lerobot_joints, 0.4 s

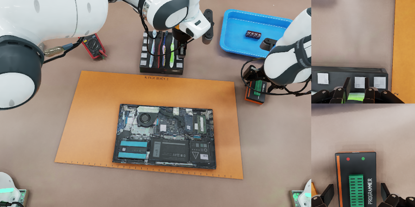R joints 38 14 -17 -150 14 163 27, 401 -389 17, -1 0 -100, -32 -95 0, 85. L joints -49 60 -4 -58 5 123 41, 527 -87 69, 6 -7 -100, -100 6 -7, 28. Camera -8 8 709, 43 1 -90, 2 -100 0
{"right_j1.pos": 38.2, "right_j2.pos": 13.8, "right_j3.pos": -17.2, "right_j4.pos": -150.0, "right_j5.pos": 14.4, "right_j6.pos": 162.5, "right_j7.pos": 27.4, "right_grip.pos": 96, "left_j1.pos": -48.6, "left_j2.pos": 59.6, "left_j3.pos": -3.8, "left_j4.pos": -57.5, "left_j5.pos": 5.2, "left_j6.pos": 122.8, "left_j7.pos": 41.0, "left_grip.pos": 32}

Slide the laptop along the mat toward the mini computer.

{"right_j1.pos": 38.2, "right_j2.pos": 13.8, "right_j3.pos": -17.2, "right_j4.pos": -150.0, "right_j5.pos": 14.4, "right_j6.pos": 162.5, "right_j7.pos": 27.4, "right_grip.pos": 96, "left_j1.pos": -50.9, "left_j2.pos": 49.3, "left_j3.pos": -3.2, "left_j4.pos": -73.2, "left_j5.pos": 4.3, "left_j6.pos": 126.8, "left_j7.pos": 29.0, "left_grip.pos": 78}
